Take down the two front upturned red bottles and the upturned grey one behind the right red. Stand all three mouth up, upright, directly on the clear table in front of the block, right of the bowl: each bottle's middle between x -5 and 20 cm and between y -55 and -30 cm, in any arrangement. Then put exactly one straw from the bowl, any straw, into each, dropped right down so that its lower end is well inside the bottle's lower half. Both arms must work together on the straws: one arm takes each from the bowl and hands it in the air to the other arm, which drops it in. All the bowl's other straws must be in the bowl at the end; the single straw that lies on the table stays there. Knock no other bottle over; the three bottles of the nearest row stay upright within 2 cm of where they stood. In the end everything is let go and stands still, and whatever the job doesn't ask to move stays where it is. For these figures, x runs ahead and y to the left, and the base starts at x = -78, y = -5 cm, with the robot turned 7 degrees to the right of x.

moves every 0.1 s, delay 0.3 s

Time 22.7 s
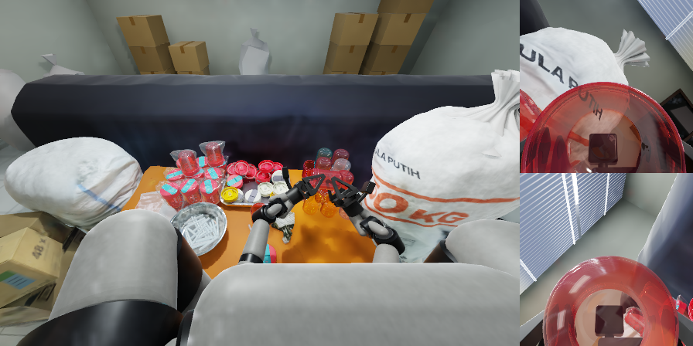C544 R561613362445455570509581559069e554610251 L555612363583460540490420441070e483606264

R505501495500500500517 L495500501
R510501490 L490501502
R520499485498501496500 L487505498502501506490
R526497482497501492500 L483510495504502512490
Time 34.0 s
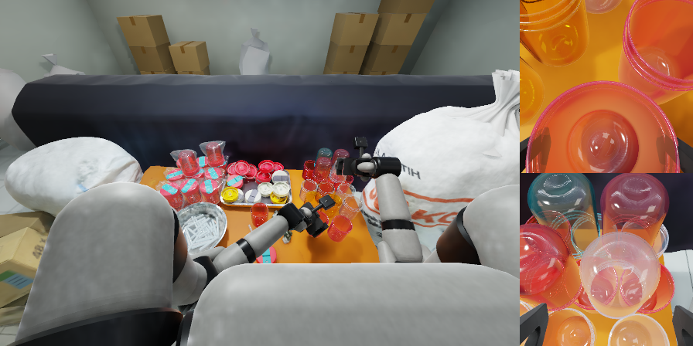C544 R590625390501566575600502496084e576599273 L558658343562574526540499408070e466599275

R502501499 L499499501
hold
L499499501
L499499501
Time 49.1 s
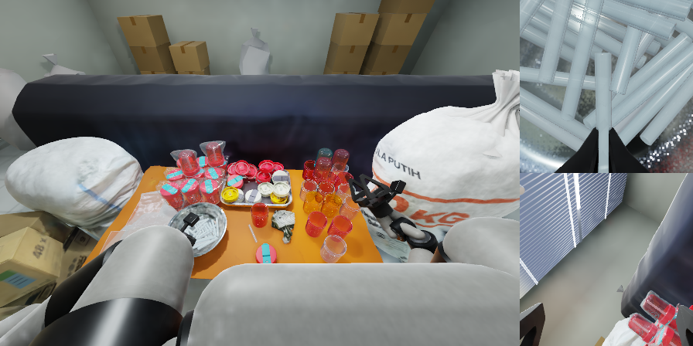C544 R579606356445455571510580559089e567609248 L430674328518592534589500454006e416579243

R468507503500492494486 L500477500
R456509505500489492491 L496464502
R447510505500487490486 L502453506502501501495
R445512505500487489491 L510450506502503500495
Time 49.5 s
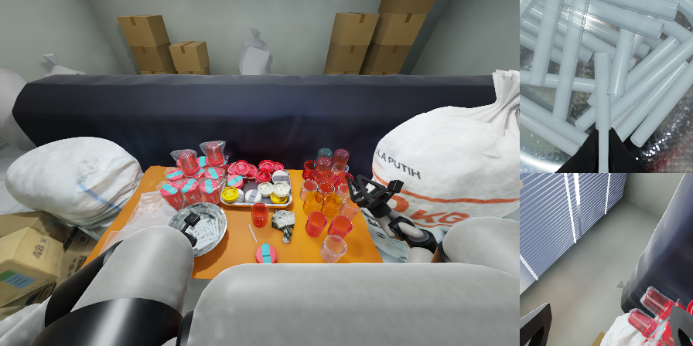C544 R576607357442457569510580559078e567609248 L431672327520592534589498454006e415577242

R442511505501486489486 L529456509503506497495
R443510505501486489491 L541464514503508494496
R444510506501486489486 L549464521505508492496
R445512506501486488491 L550459531508508492496e501500518
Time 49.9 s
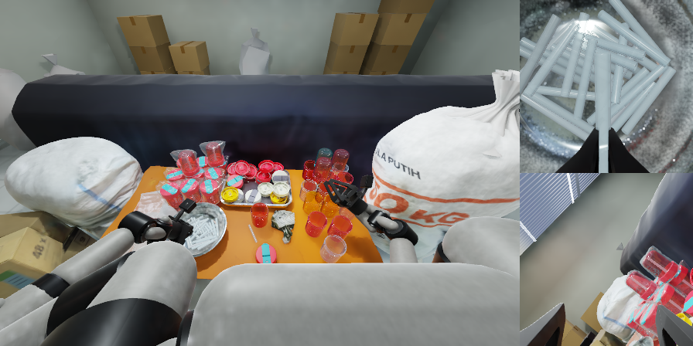C544 R554614358425466558510580560059e569608249 L434653331522590537588498453005e411570241

R445513506500486488485 L554462533509509490496
R445513507500487488490 L554467532508510490496
R449511507501488489493 L557473534509510490496
R453510507501489491500 L558477538510510490496
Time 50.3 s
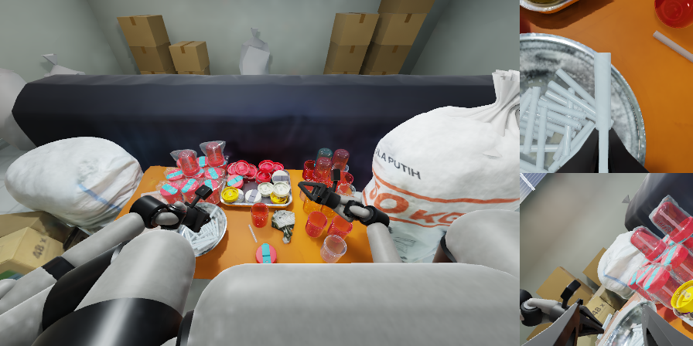C544 R531618360411478540509577563039e570607255 L453642338536585539582491443005e411570246

R467506507501493493500 L556483537510509489496
R477502505501495495500 L555484536510508489496
R489501503500498497500 L540487527507506492496
R495500501 L528489518504505495496
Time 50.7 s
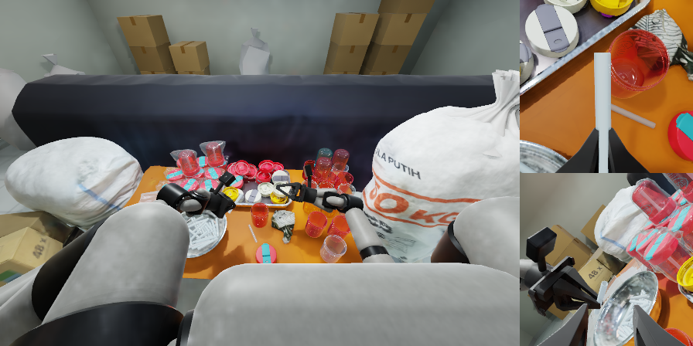C544 R511624361403491524509576564030e570604265 L477635349553575540571486431005e417576255

R497499500 L510492511503502498496
R497500500 L504494505
R497500500 L500497502
R497500500 L500497502
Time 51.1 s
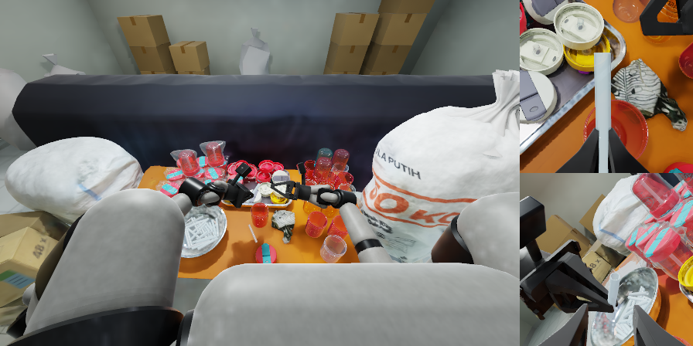C544 R508625362402494521509576565030e570603268 L491632357563566540564485424005e423582262

R497499500 L500496502
R498499500 L500497501
L500498500
hold
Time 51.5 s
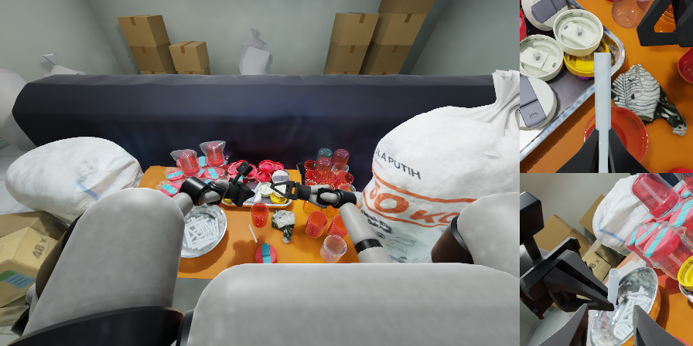C544 R508625362402494521510576565030e569603268 L492632358564565541564485424005e424582263

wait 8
R492500502
R484501504499499501500
R477501505
R476500507499500501500
R481498506
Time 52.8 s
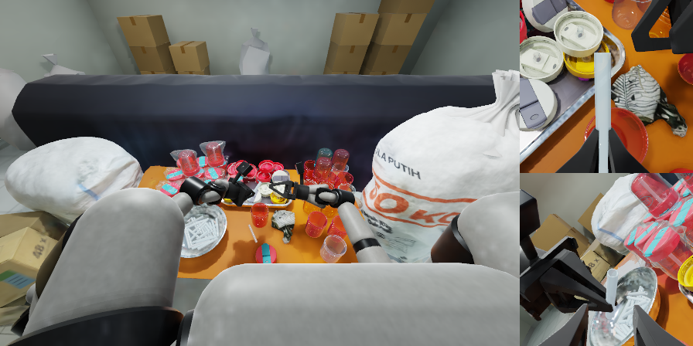C544 R505625363402495521510576564030e568603269 L492631358564565541563485424005e424582263

R485497504
R494499503
R497500502
R500500501500500500471
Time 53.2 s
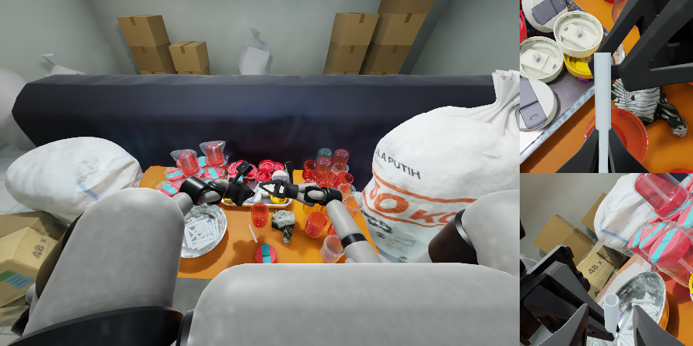C544 R496625365402494520508577563030e564602272 L492631358564565541563485424005e424582263

R500500501500500500471
R500500501501500500485
R500500500500500501494
R501501500500500501495 L500500499500500500514
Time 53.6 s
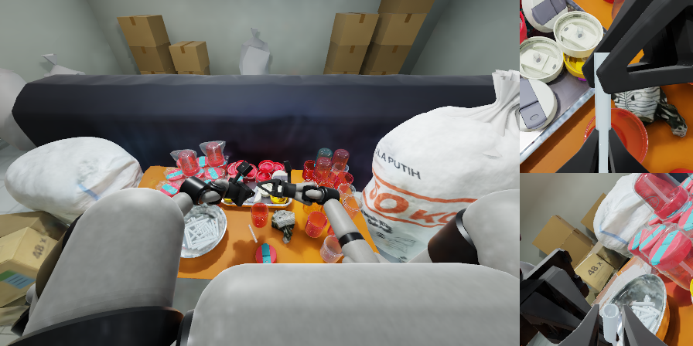C544 R495625365402494520508577563011e563602273 L492631358564565541563485424005e424582263

R501501500500500500495 L500499499500500500514
R506501499 L496495498500500500511
R511500497 L491492495
R527500493503502497495 L476494491498500504500
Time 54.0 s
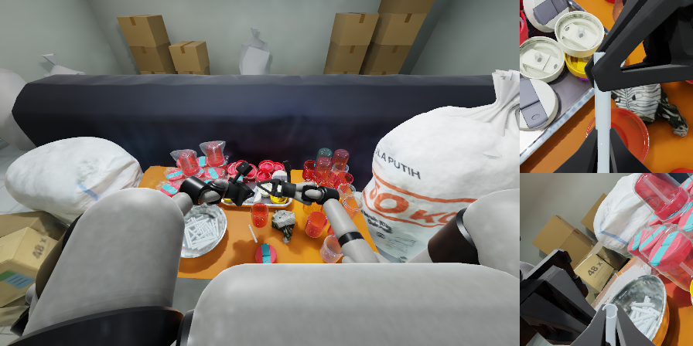C544 R495625365402494520508577563006e563602273 L492631358564565541563486424012e423582263

R542500490505504494495 L465498485497500506500
R557504484508506488495 L450507484495500510500
R561506478511507484495 L443516482493501513500
R565506477513508481495 L439520483492501514500
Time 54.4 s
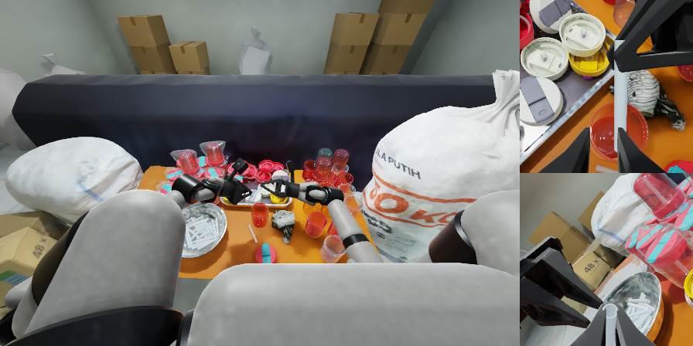C544 R501625364402496521511574566006e566603270 L486627357563566541563487424018e420578261

R565507476513509480495 L438520484493500514500
R565508475513509479495 L438525485493500513500
R564507475513508480495 L441530484493500513500
R563507475513508480495 L445537485494500512500
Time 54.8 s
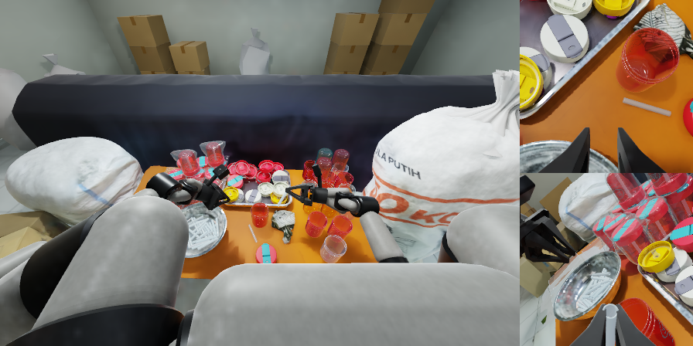C544 R525625357406513532534557575006e579604254 L465632351551578535564492424018e412567257

R562506475513508480495 L450541485495500510500
R557506475512507481495 L455543484495499509500
R555506476511507482495 L460542484495499508500
R539504482508505487495 L474530489496500505500
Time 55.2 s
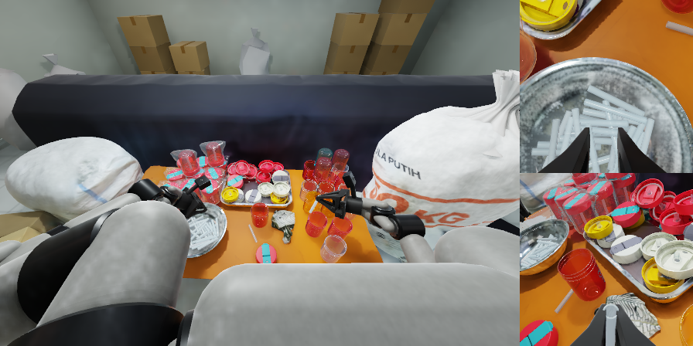C544 R553627349418530549557528578006e586602235 L442643347537588529564498423018e409562256

R525502488505503491495 L483521492497500503500
R510500494503501496495 L494510497
R506497499 L498504499
R501498500
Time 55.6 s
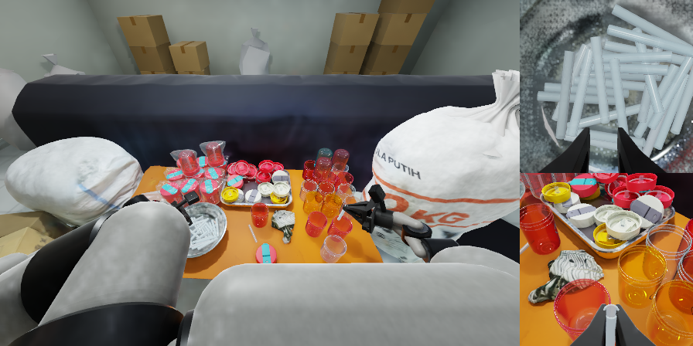C544 R572630341431539561567504574006e587599223 L427657342527593524565500424018e411565255

R501498501
R501498501 L500502498
R501497500 L500502498
hold
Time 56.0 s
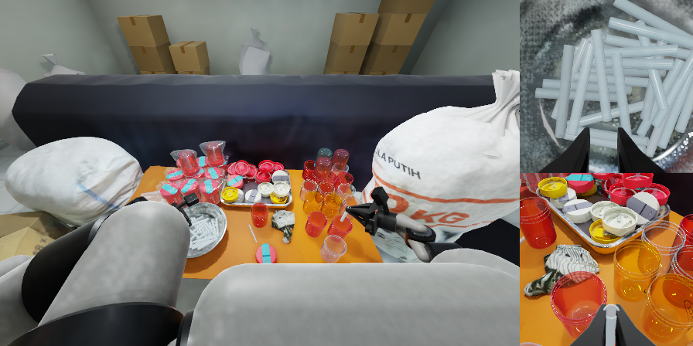C544 R574630340432540562568501574006e586599221 L426659341527593523565500424018e411566255

R501498500
R500498501
R500498501
hold
R500508499 L503509504500496500500
R500517500 L507519508500493500500
R499535499 L513528511500492499500
R499545499 L513532514500492500500
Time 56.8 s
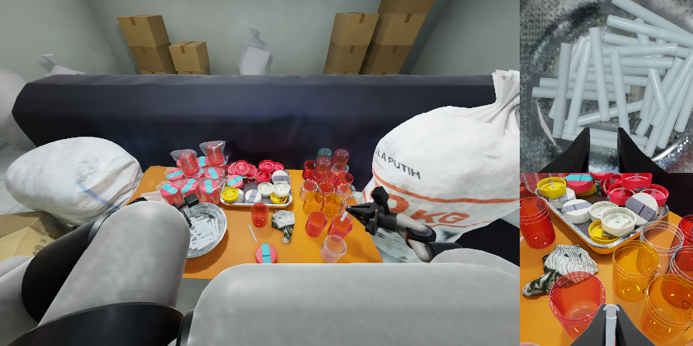C544 R574629340432540562568500574006e586599221 L426660341527594523565500424018e412568256

R500536500 L509521513501495500500
R500523501 L507511510
R498508502500500501525 L501505505
R498503501499500501525 L500502502
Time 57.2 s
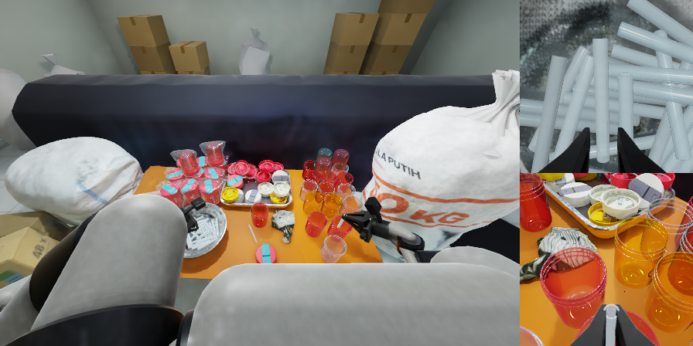C544 R575643339432541562567500574006e586600223 L430671345525594524572499430018e418577259

R499497499499500501519
R500493498
R500483497 L501501499500500501483
R500478496499500503500 L501502499500500501483
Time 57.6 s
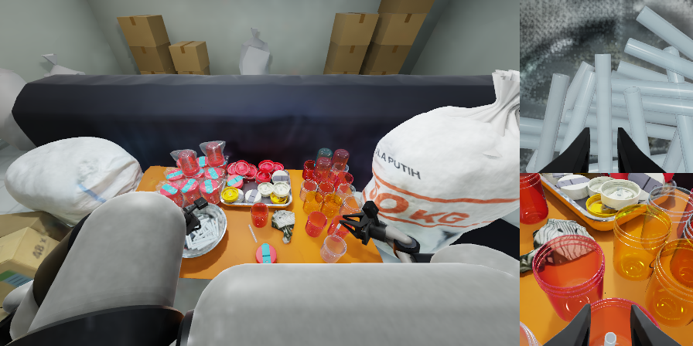C544 R575646340433540562568500574028e586600224 L431673347525594525573499431018e421580260

R486478499496497507500 L501501500500500500494
R476481503493496510500 L500500500500500500495
R461484510491494513500 L499496499
R450486516490492516500 L500491500
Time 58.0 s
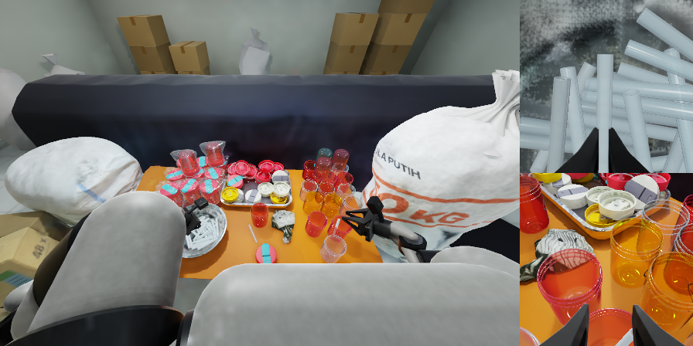C544 R575639340432540562568502573029e586600223 L431673347524594525572500431006e421580261

R446487518489491518500 L500474501
R449487519489492517500 L497460500
R449489519489493517500 L503449504502500499496
R448488519489493518500 L511444506504500498496
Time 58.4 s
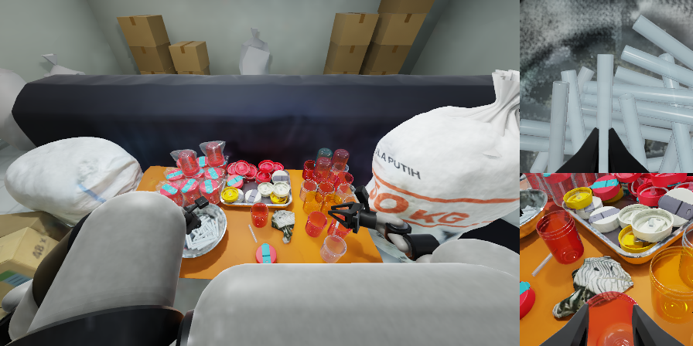C544 R559635344421535551559524577029e587601230 L433671347525593525572499431006e420578260

R448487520489493518500 L533449508505501493496
R448486520489493518500 L546457507505502490496
R447486519489493519500 L554462509506502488496
R447486519489493519500 L557462511508502488496
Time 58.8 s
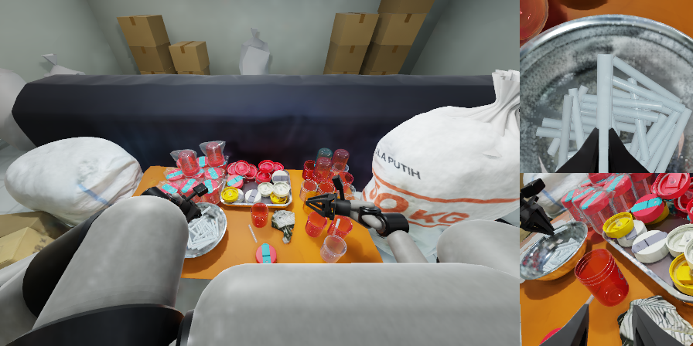C544 R539632351410523538544548576029e585603244 L438652349530591528572498430006e414571258

R450486517490493517500 L561470514509502486496
R454485516491493515500 L566478514508502485496
R467488511494495511500 L567485514508502485496
R477490506496496508500 L568485515509503485496
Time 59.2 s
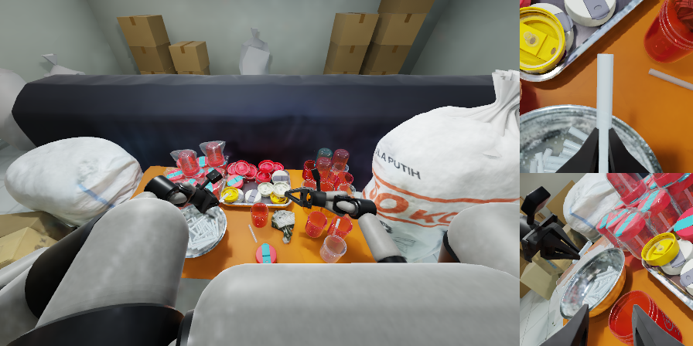C544 R519629358404506527524568570029e577604259 L460637353546582535569493428006e415573257

R487494501498497505500 L548486515508502489496
R493498498498498503500 L530490512506500493496
R495497498 L510495508503499498496
R495497498 L504496504
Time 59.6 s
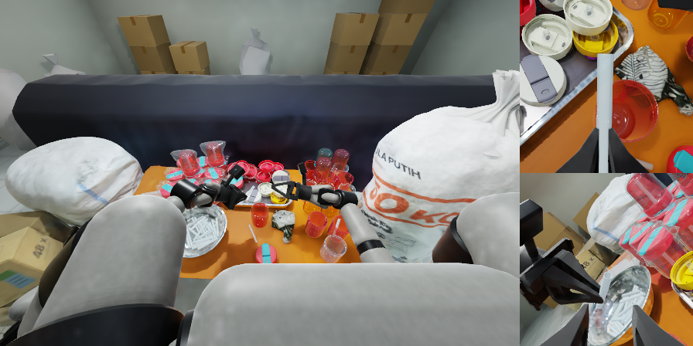C544 R509626363403497522512575566029e571603268 L487632356563567540564485424006e423583259

R495497498 L498497503
R495497498 L498498502
R496497498 L498498502
R498498499 L498498502
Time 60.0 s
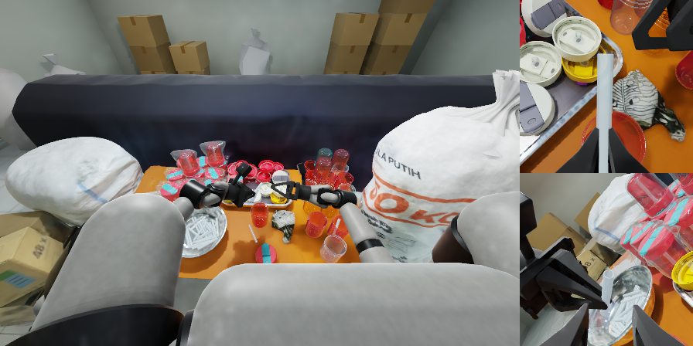C544 R508626363403496522512575565029e571603268 L493631358566562542563485424006e426586260

L498498502
L498498501
L498499501
hold
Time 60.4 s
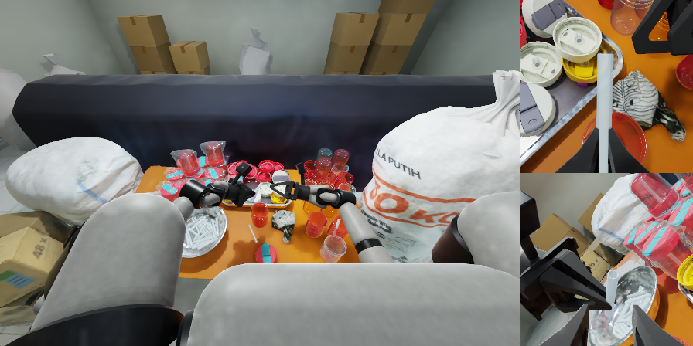C544 R507625362402495521510576565029e570603269 L493631358566562542563485424005e426586260

hold
R492500501499501502500
R484501503498501503500
R476501505498501503500
R476501507499502502500
R481499507
R487500506
R494502504
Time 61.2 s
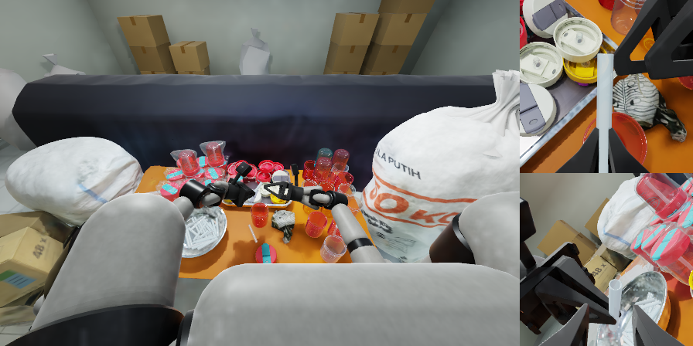C544 R500625363403490521506578562029e566603270 L492631358566562542563485424005e426586260

R498502503
R500502502500501498471
R500503502500501498471
R500502501501500498485
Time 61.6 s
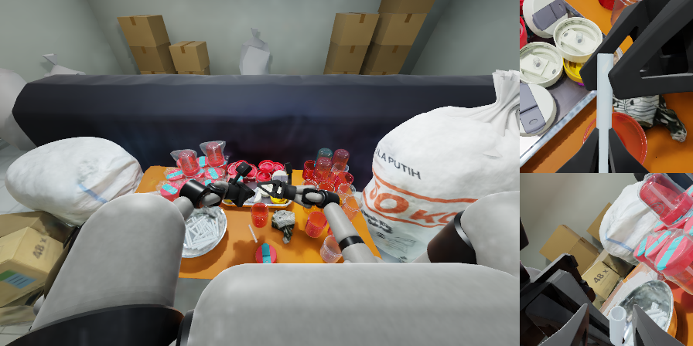C544 R495624364403489522505578562029e563603271 L492631358566562542563485424005e426586260

R500500500501500499494
R500500499501500499495 L499499500500500500514
R500500500500500499495 L499498500500500500514
R506500499 L495494498501500500511
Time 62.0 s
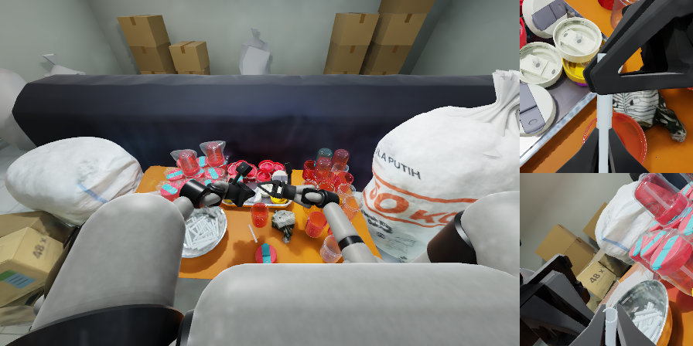C544 R495625365403490523507578562006e562603271 L493631358566562542563485424005e426586260

R512500498 L492491494
R530501492506500494495 L478492488498500503500
R548507486510501488495 L464496483496499506500
R564510481517502480495 L452504478493499510500
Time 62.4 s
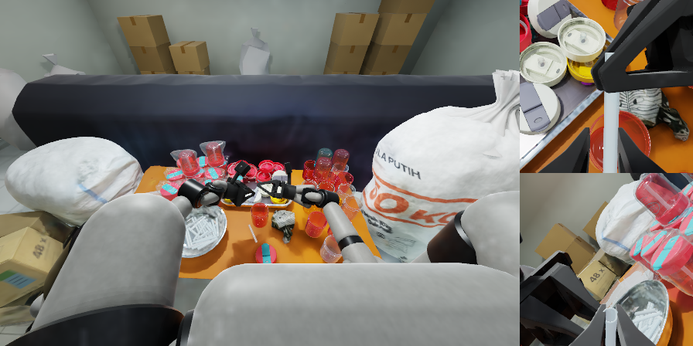C544 R495624365403490522507577563006e564603271 L491630358565562543564486424018e425585259

R568510476522502475495 L449514473491499512500
R571509473525501473495 L445520472490498513500
R571510471524501473495 L446520472489498513500
R566510471523500473495 L449525472489499512500e484470494
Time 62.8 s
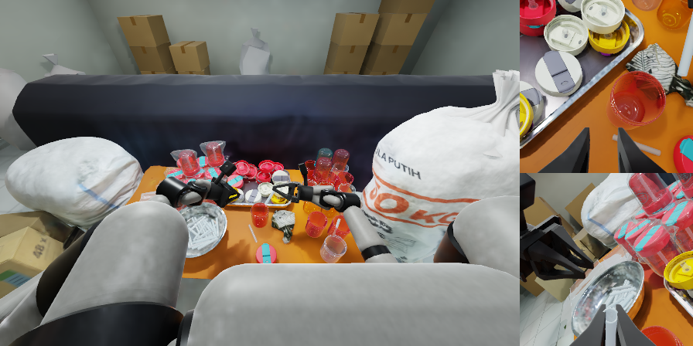C544 R513625359403504522520561577006e575603262 L474628354556571543568490427018e417578255

R562509472522500474495 L450529474490499512500e488474496
R545507478516500481495 L450537477491498511500
R530507484509500488495 L455541479493498510500
R513503492504500494495 L462543479493499508500
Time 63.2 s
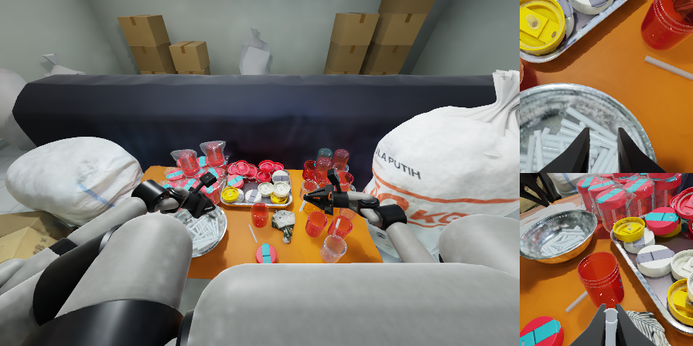C544 R541627350410530531537518591006e591600245 L451637345540585535572495431018e411568251

R507500498502500497495 L467543478492499506500
R502498500 L477529486495499504500
R503498501 L487515495498500502500
R503498501 L498505500
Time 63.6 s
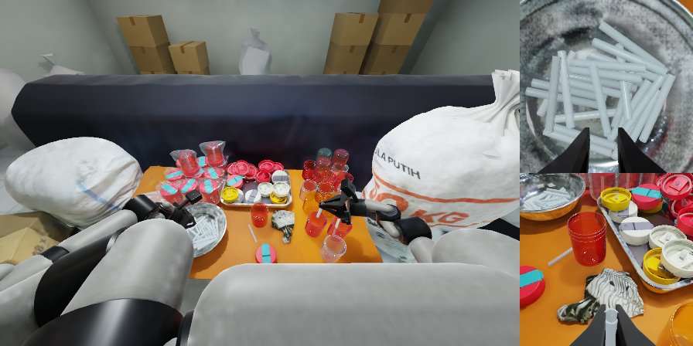C544 R551630344415539535539502592006e594597236 L431654337524593527575500433018e410565250

R503498501 L503502499
R503498501 L507500498
R502498501 L506500498
R501498501 L506500498
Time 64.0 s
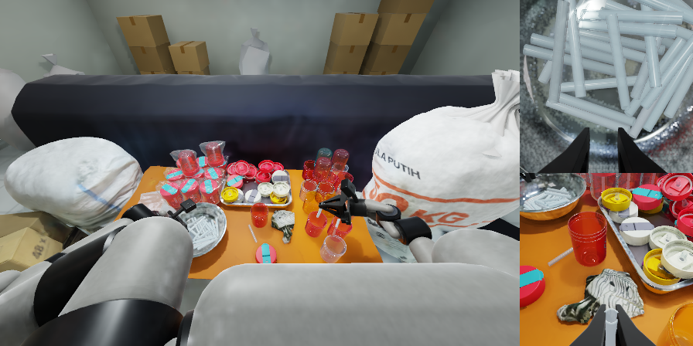C544 R551630344415539535538501592006e595597236 L424660334519595525575502434018e410567250

L506500499
L505500498
L503500499
L502499500
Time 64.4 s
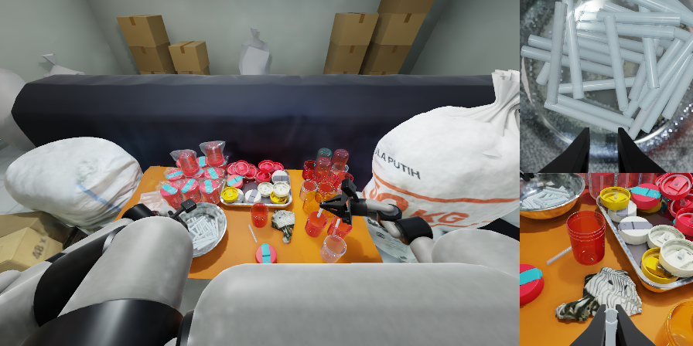C544 R552629344415540535538501592006e595597236 L425661334520595525575501434018e411567250

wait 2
R500508500 L509508504502494498500
R500517500 L516517509504488496500
R499534499 L518528512505486496500
R497544499 L515532513504487497500
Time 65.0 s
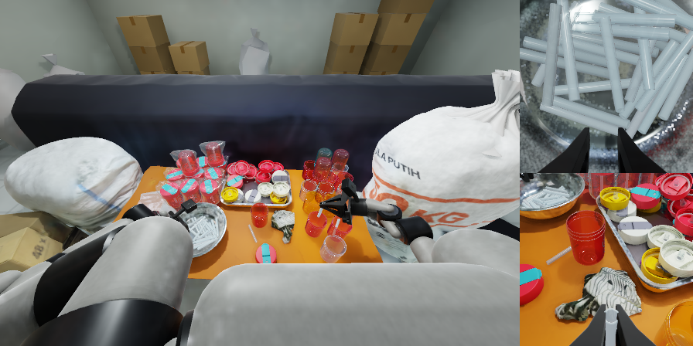C544 R552629344415540535538500592006e595597236 L426661334521594525575500434018e412569249

R498537500 L509522512503492499500
R499523502 L503511511502497501500
R498507503501501501524 L498506506
R497502502500501501524 L499504502
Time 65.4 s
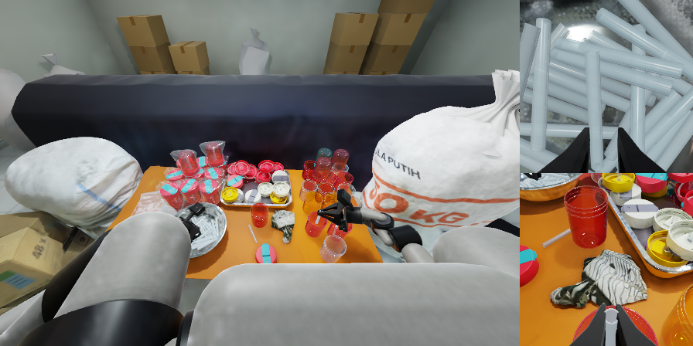C544 R552643343415541534537500593006e593598238 L434672338523592533585498447018e419581249

R498499500499501501519 L497501502
R498497499 L496499502
R500491499 L497500501500500501482
R503487499 L497500501500500501482
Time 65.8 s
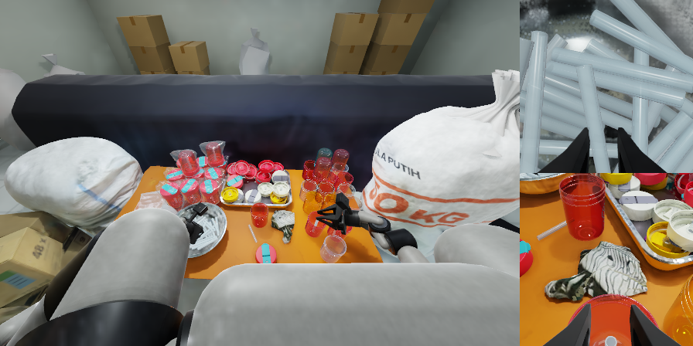C544 R553646344415540535538500592027e592599239 L435674340522592534585499448018e421584251

R502483499499501502500 L496500501501499501494
R498482500499500503500 L498500500500499501495
R490482503498500506500 L498496500
R486483506497500507500 L498491501
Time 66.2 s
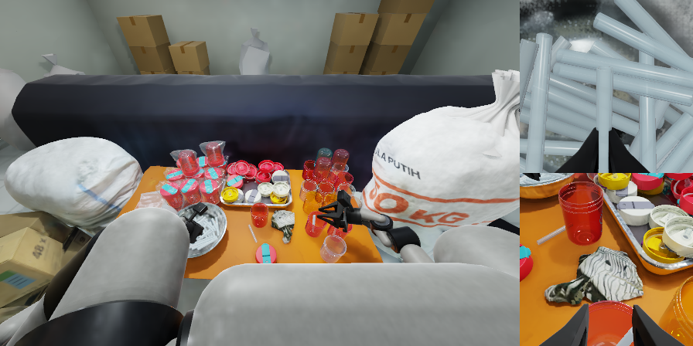C544 R553642344416540536539499592029e592599238 L435674340522592534585499448006e421584251

R477484510497500510500 L499478499
R468483514497499512500 L496464501
R464486515496500513500 L502454503503502500496
R466488517496501513500 L511451503505504498496
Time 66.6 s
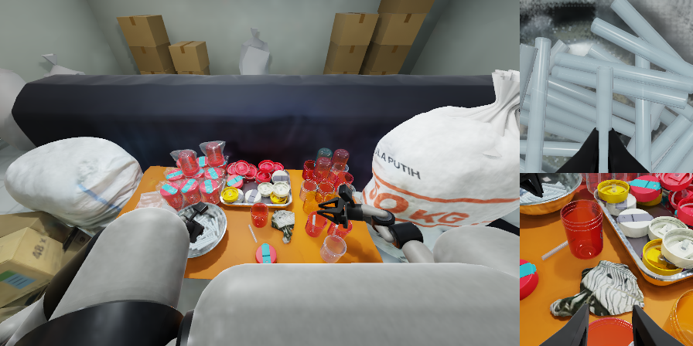C544 R551636346414536535539504592029e592599239 L436672341522591534586499448005e420583251

R465488518496501514500 L529457507508507495496
R465488519496501514500 L541464512512510492496
R465487519496501514500 L552466517515512489496
R465487519496500514500 L553466519516512489496
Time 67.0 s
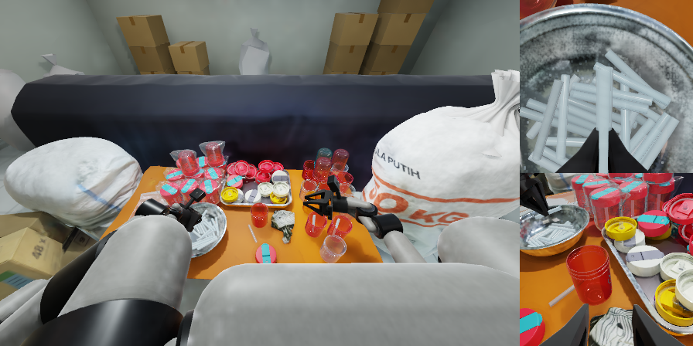C544 R537631352409524533537513592029e587601245 L439653344526588540584500445005e415577248

R466488518496500513500 L557468521517513488496
R467488517496500512500 L561473521517514487496
R471489513497501510500 L563479524518514487496
R476491511497501509500 L561484527519513487496
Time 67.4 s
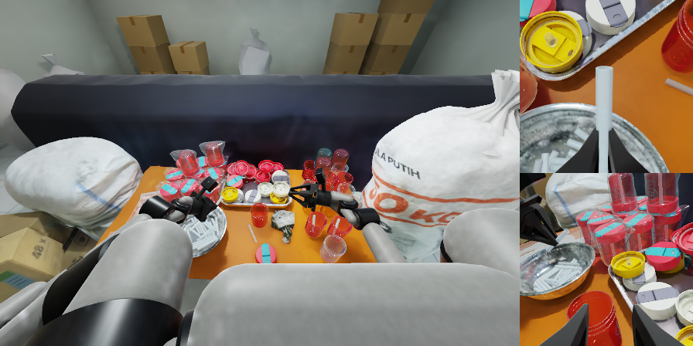C544 R524627359406509533534524591029e580604253 L458640351544573552574503433005e416578247

R483494507497500507500 L559489526518513487496
R487496505497500505500 L558488526518513487496
R492497502498500503500 L542489520513509490496
R494499501 L530491513509506493496
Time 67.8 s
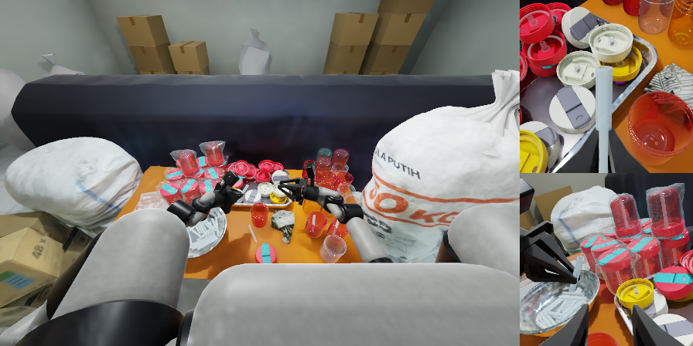C544 R515623364406499533532530590029e574605258 L484633360566549557561510421005e424587251

R496500500 L513495506504504497496
R495500499 L505499501
R495499499
R495499499
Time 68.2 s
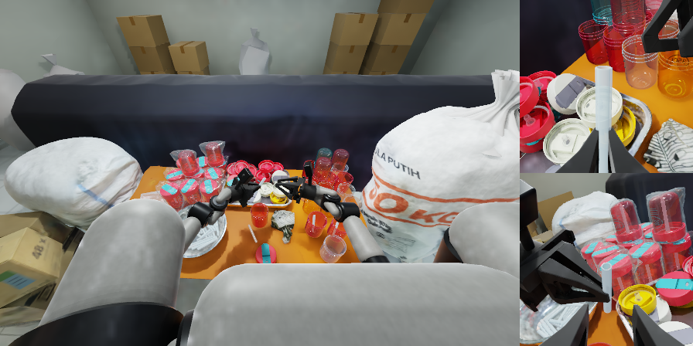C544 R514622365406498534531531590029e572605259 L499630367578530556553517417005e434594257

R497500500
hold
hold
hold
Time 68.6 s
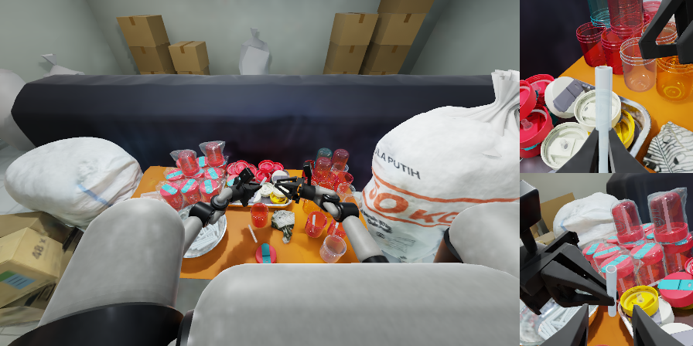C544 R513622365406497533531532589029e572605259 L499630367578530555552517416005e435594258

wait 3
R492499503501500499500
R484500506502500497500
R477499508502500496500
R477498511502500497500
